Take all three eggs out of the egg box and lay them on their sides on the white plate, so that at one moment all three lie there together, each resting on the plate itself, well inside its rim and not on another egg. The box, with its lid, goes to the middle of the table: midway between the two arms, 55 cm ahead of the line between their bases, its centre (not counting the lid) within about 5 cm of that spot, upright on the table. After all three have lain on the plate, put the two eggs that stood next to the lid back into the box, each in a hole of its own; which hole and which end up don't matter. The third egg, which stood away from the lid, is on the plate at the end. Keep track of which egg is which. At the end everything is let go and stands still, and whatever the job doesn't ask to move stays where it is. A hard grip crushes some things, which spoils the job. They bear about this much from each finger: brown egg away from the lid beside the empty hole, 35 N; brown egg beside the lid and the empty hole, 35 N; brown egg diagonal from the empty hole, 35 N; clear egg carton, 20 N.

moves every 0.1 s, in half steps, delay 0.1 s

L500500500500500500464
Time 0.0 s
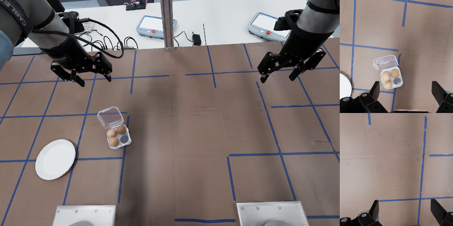C566 R583605323506599486600494501087 L434598322504600504599496515087

L500500500500500500464
L500500500500500500464
hold
L500500500500500500476
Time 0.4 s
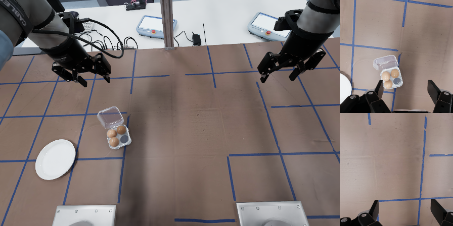C566 R583605323506599486600494501087 L434598322504600504599496515076

L500500500500500500490
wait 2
L500502500
L499512504501498503500
L499528508504498506500
L498548512507496511500
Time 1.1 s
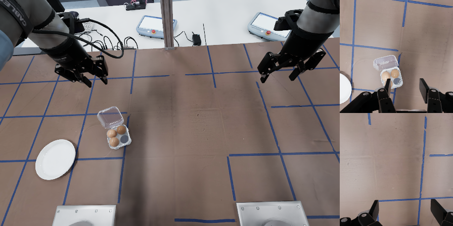C566 R583605323506599486600494501087 L434599322504600505599496515051

L498568516510494514500
L500586519513490517500
L500602519516488521500
L500614517519486524500
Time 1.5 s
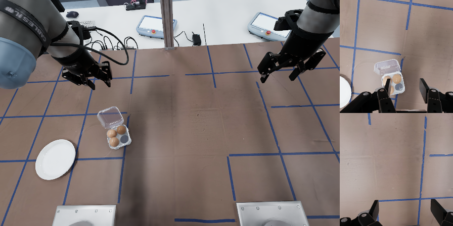C566 R583605323506599486600494501087 L434606324498600508598501518051

L500622511525484526500
L501628504528482527500
L500630494530480528500
L500628483535478527500
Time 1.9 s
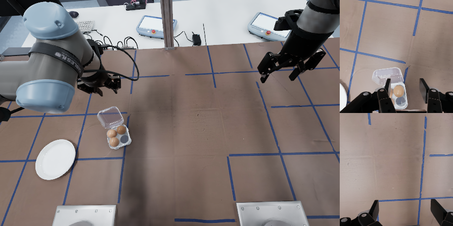C566 R583605323506599486600494501087 L434620326487598517597509524051

L498622470537478528500
L497614456540476525500
L495602443542476524500
L492588429545476523500
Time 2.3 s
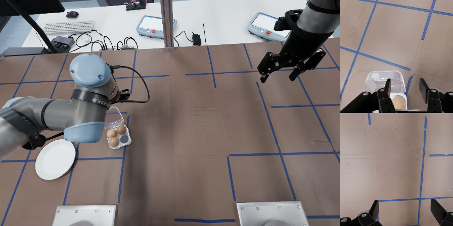C566 R583605323506599486600494501087 L433635323473592529592515535051

L487574417546476519500
L484560407547476517500
L480546401547476512500
L476532396547476511500
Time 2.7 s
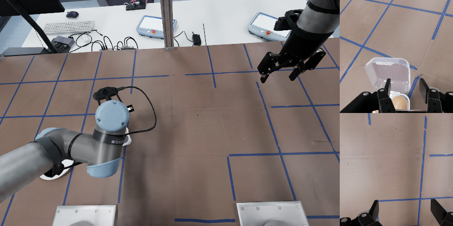C566 R583605323506599486600494501087 L432645314462582543587515547051

L474520395543478509500
L471510396542480507500
L472500401538482505500
L471494409535484504500
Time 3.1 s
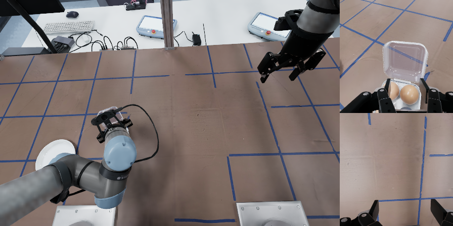C566 R583605323506599486600494501087 L429648302454571553581509557051

L473490420529486502500
L479490435523490500500
L483492452517492500500
L490494469511496500500
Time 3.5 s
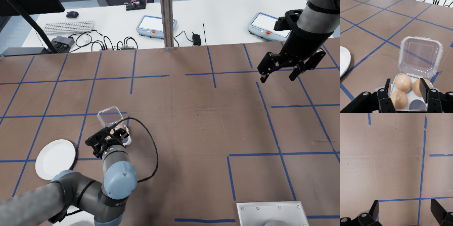C566 R583605323506599486600494501087 L426647293451564559578503563051

L493496483506498500500
L497498490
hold
hold
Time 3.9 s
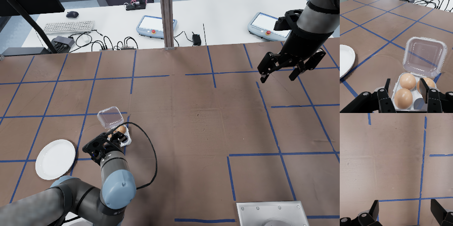C566 R583605323506599486600494501087 L425647289450562561577500564051

hold
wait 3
L501510503
L501532504
L500560506
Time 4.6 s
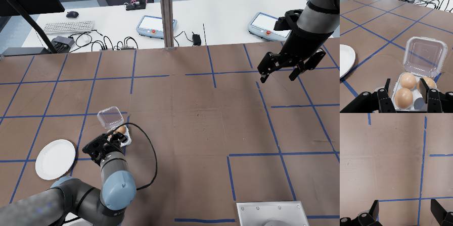C566 R583605323506599486600494501087 L425647289450561561577500564051

L499582504500502500500
L497594501
L496582499
L497560497
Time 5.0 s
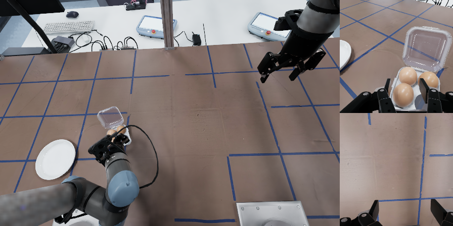C566 R583605323506599486600494501087 L425655289450561561577500564051

L497536497
L498520499
L498510499
L498504499
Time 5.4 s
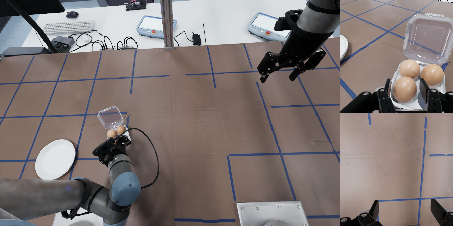C566 R583605323506599486600494501087 L425661289450561561577500563051

hold
hold
hold
hold
L499500502500500500481
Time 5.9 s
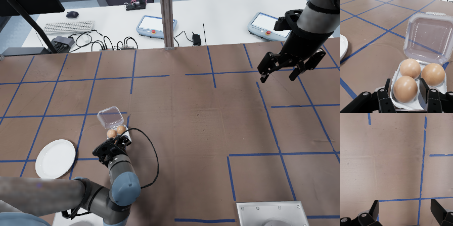C566 R583605323506599486600494501087 L424661289450561561577500563051

L500500500500500500481
L502500501500500500481
L502500501
L502500501500500500491
